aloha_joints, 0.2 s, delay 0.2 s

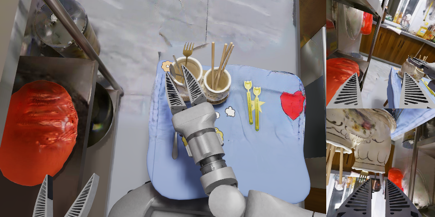R joints 12 -43 -111 -110 -122 -14 55, 616 38 190, 90 39 -21, -42 90 -14, 36. L joints 126 -17 -9 -163 -16 23 -14, 333 257 230, 92 -1 -38, 11 -95 30, 119. Camera 374 3 857, 22 9 -97, 9 -99 -7
[2.204, -0.294, -0.162, -2.853, -0.288, 0.405, -0.243, 0.99, 0.203, -0.746, -1.946, -1.924, -2.126, -0.252, 0.956, 0.30]

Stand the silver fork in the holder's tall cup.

[2.204, -0.294, -0.162, -2.853, -0.288, 0.405, -0.243, 0.99, 0.357, -0.811, -1.891, -2.247, -1.740, 0.010, 1.152, 0.30]
